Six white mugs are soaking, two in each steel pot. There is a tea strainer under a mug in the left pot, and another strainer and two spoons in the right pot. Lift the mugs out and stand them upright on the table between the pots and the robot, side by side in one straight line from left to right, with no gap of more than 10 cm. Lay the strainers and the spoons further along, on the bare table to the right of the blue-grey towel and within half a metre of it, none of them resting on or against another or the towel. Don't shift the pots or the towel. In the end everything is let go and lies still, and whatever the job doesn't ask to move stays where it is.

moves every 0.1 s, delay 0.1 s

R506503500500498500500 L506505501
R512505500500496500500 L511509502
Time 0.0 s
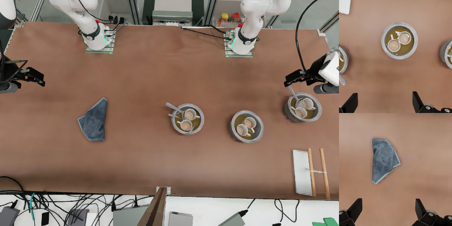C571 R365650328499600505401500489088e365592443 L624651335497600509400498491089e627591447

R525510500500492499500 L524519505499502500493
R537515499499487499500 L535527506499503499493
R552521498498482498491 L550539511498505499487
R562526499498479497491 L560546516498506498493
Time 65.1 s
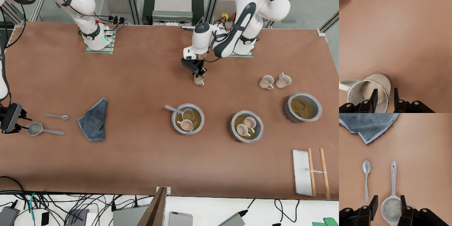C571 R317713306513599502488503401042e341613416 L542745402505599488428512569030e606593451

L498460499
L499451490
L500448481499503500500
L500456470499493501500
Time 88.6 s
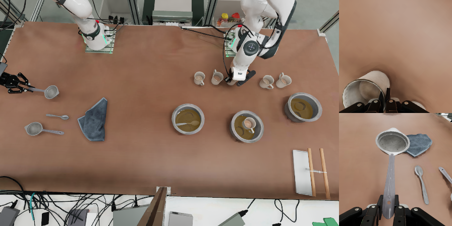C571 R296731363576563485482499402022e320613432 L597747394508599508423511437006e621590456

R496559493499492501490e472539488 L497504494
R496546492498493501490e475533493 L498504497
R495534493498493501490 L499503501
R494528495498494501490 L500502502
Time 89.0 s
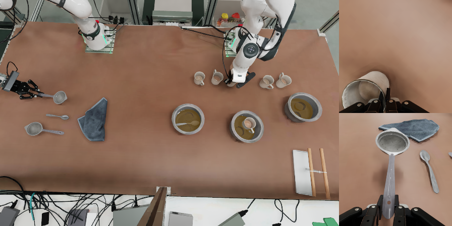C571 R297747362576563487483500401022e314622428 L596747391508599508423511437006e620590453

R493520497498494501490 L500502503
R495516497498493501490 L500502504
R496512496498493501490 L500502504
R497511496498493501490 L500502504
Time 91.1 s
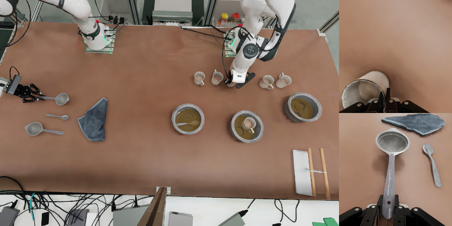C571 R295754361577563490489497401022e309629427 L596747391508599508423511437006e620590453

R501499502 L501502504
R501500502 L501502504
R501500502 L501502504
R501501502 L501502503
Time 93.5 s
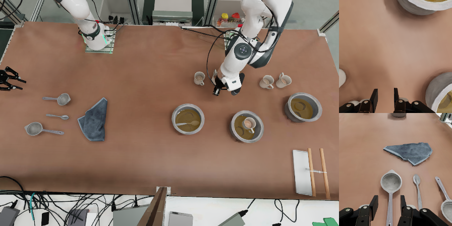C571 R295712361575565489488497401041e320608439 L562724359496600498464497407030e615593447

R500500498 L430490429496473508500
R499499497 L430489429496473508500
R499500497 L436494433496473508500
R498500498 L443500436496473508500
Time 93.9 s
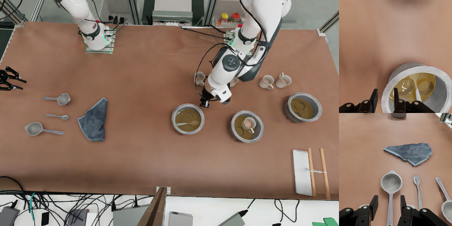C571 R296712361576564489488497401041e320608440 L542722341488599494493493401030e608600432

R498501498 L456511447497481505500
R498501498 L466519456498489502500
R498502498 L479520469498495500500
R498502498 L487517477497498499500
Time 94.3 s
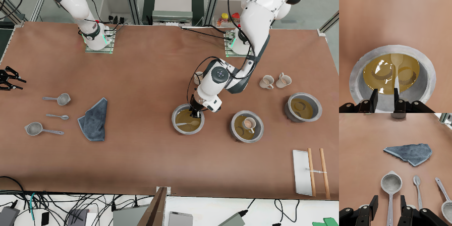C571 R296712362576564489488497401041e320608440 L529727329483598491512493401030e602609422

R498502498 L494507483497499499500
R498501498 L498497488496499498500
R498501498 L500490490496499498500
R499500498 L500487491496500498500
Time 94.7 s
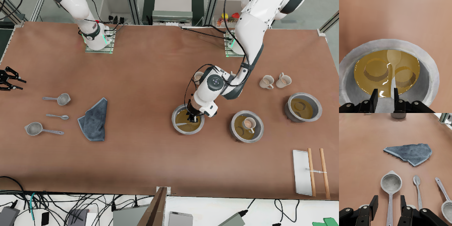C571 R295712361576564489488497401041e320608440 L526733326483598491514494401030e599614418

L500488492496500498500
L501488492496500498500
L502490494497500498500
L503492496
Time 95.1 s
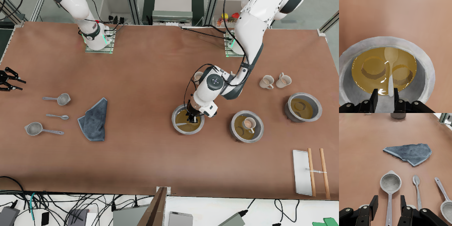C571 R295712361576564489488497401041e319609439 L526732324483598489514492401030e598614418

L503495499
L504497501
L503498502
L503499503
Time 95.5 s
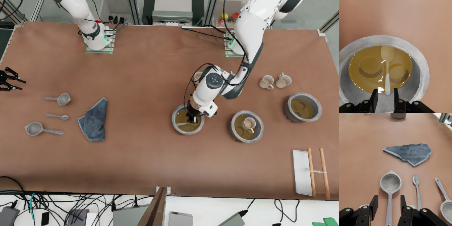C571 R295712361576564489488497401041e319609439 L526730323484598487514490401030e598614418

L503500504
L502501504
L502501504
L502501503
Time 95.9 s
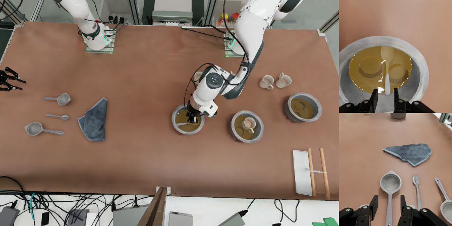C571 R295712361576564489488497401041e319609439 L526730323484598488514490401030e598613419

L502500503
L501500502
hold
hold
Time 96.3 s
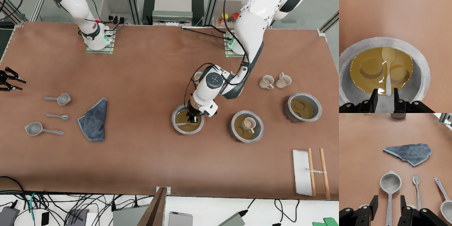C571 R295712361576564489488497401041e319609439 L526730323485598488514490401030e598613419

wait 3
L500507499
L500515499
L499523497
L498530494
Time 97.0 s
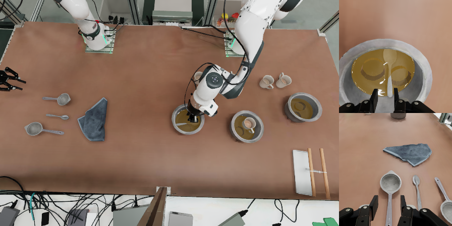C571 R295712361576564489488497401041e319609439 L527731325485598489513491401030e598613419

L494535491
L492538489
L490539487
L488538486
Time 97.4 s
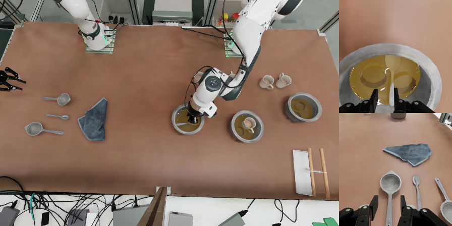C571 R295712361576564489488497401041e319609439 L528738325485598490514492401030e597616417

L487536485
L486535483
L486532482
L486531482
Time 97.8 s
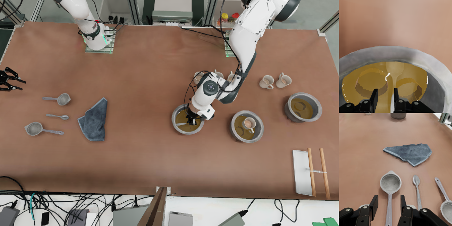C571 R295712361576564489488497401041e319609439 L527747325485598490514492401030e595620414

L487523483
L489517484
L491515487
L491515488
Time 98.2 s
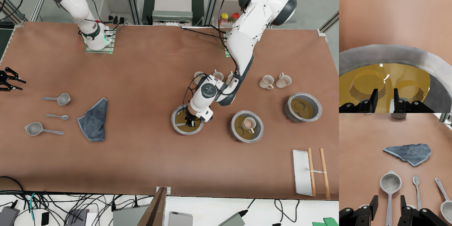C571 R295712361576564489488497401041e319609439 L526750324485598489514491401030e594623412

L491515488
L491515488
L492514490
L493509491
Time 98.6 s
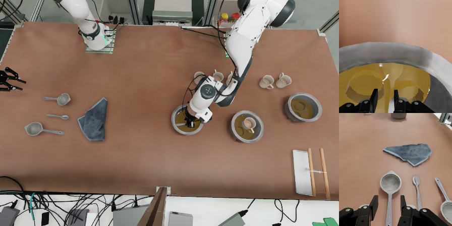C571 R295712361576564489488497401041e319609439 L525752323485598489514491401030e593625411

L496503494
L499497496
L501494499
L503494501
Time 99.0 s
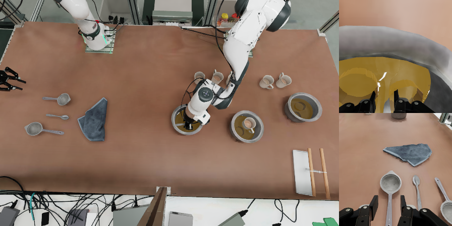C571 R295712361576564489488497401041e319609440 L523755320484598488514490402030e592628409

L503496504
L504497505
L504497505
L504497505
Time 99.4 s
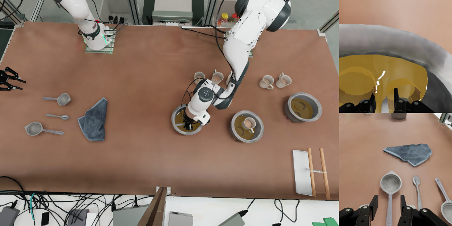C571 R295712361576564489488497401041e319609440 L523755320484598487514490402030e592628409

L504497505
L504497505
L504498505
L503499504
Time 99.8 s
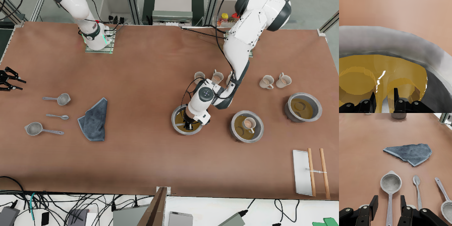C571 R295712361576564489488497401041e319609440 L523754320484598488514490401030e592628410

L502500503
hold
hold
hold
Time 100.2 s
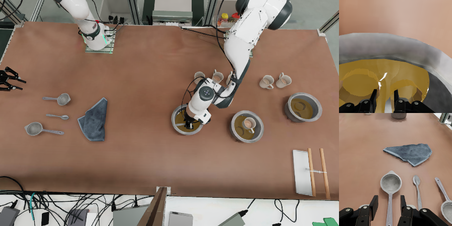C571 R295712361576564489488497401041e319609440 L524754321485598488513490401030e592627410

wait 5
L498500499
L498500499
L498500499500500501470
L497501499499500501470
L497501499499500501472
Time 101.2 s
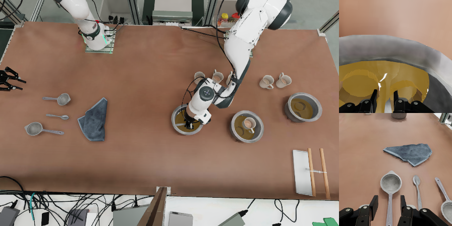C571 R295712361576564489488497401041e319609440 L524754321485598488514490401020e592627410

L497501499499500501489
L497501499500500501492
L497501499500499501491
L499495499500499501492
L500489499
L502480500
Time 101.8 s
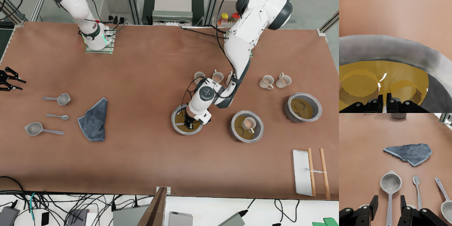C571 R295712361576564489488497401041e319609440 L524754321485598488514490401009e592627410

L503471501
L503458503
L504450506
L505446509
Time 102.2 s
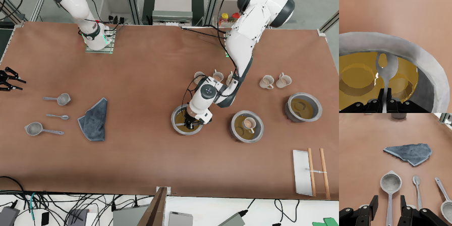C571 R295712361576564489488497401041e319609440 L524746318484598486514488402009e593624412

L505447510
L506458511
L506469511
L506483511
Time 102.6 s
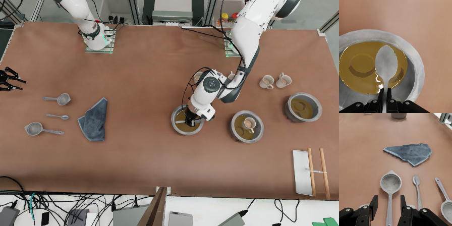C571 R295712361576564489488497401041e319609440 L523731318484598485513487402009e596617416

L506494510503499499492
L505499509503499499492
L505500508
L504499507
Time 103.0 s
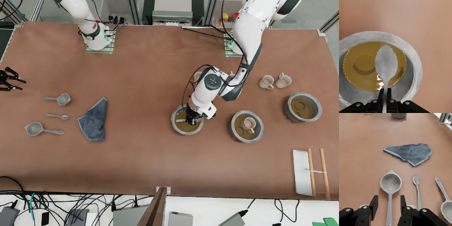C571 R295712361576564489488497401041e319609440 L524729319484598486513488402009e596615418

L504499507
L503498506
L503497504
L502498502
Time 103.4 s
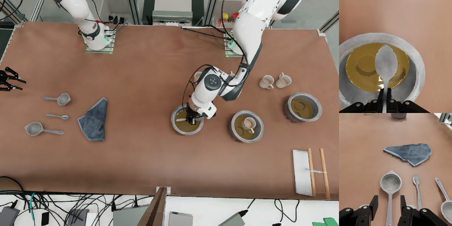C571 R295712361576564489488497401041e319609440 L524729320484598487513490401009e597615418

L502498501
hold
hold
hold
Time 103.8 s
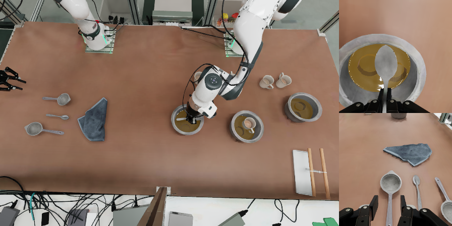C571 R295712361576564489488497401041e319609440 L525728321484598488514490401009e597614418

hold
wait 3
R507500500 L494498503500501501492
R513499500501500501500 L488496507501502502492
R528497499501500502500 L477490515502505503492
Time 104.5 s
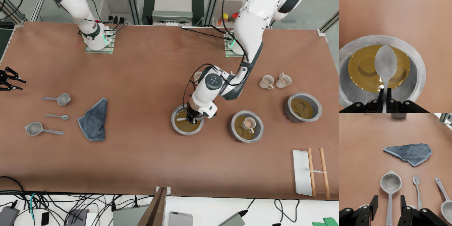C571 R296712361576564489488497401041e320608440 L525728321484598488514490401009e597614419

R541495499501500503500 L467485522502507504492
R559491498501501504500 L454477531503511506492
R573488497501502505500 L445472537504513507492
R586485497501504505500 L436467543504516509492
